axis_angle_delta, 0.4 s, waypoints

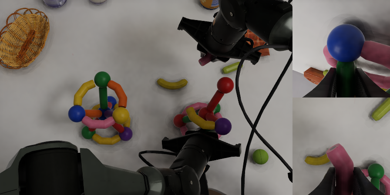R 349 -120 152, 13 7 -99, -39 -91 -12, 16. L 204 -127 47, 62 -39 -68, 17 91 -37, 17. Camera -2 4 805, 36 1 -93, 2 -100 -1

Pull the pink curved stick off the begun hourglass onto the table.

right position: 2.3 0.7 -8.7; rotation: -0.36 0.33 -0.87 5.3; gripper: 0.0
left rotation: 0.62 -0.63 -0.47 0.1; gripper: 0.4
